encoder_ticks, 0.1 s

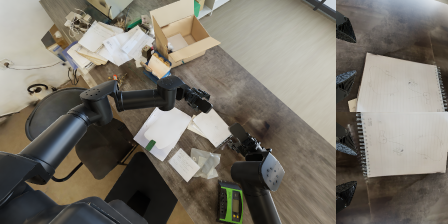R joints -37 -46 48 -107 15 64 53, 524 -272 69, 38 7 -92, 86 -39 33, 49. L joints -62 19 -74 -71 -6 24 -43, 611 -35 74, 37 -45 -81, -87 14 -47, 53. Camera 251 -11 813, 26 17 -95, 53 -85 0
1631,1521,2590,826,2220,2778,2652,49,1344,2265,1203,1244,1985,2324,1562,53

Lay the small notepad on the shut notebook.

1631,1524,2592,828,2220,2777,2650,50,1344,2264,1202,1249,1985,2320,1563,52
